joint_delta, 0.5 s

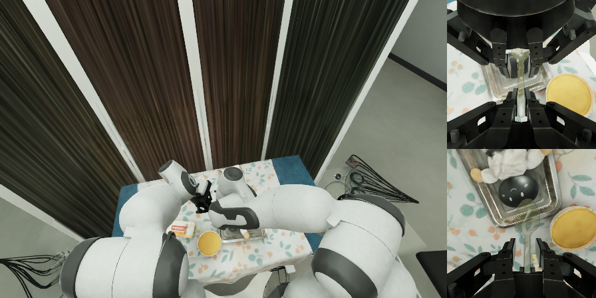R joints 15 -7 25 -149 17 150 90, 358 53 170, 5 17 -98, -94 33 0, 28. L joints 6 -10 -15 -150 -41 126 85, 372 99 179, -16 -47 -87, -94 34 -1, 9. Camera -82 52 1092, 67 -4 -74, -9 -100 -3

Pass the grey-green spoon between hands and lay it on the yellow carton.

R502420475505517413476510 L502507501505503496500492
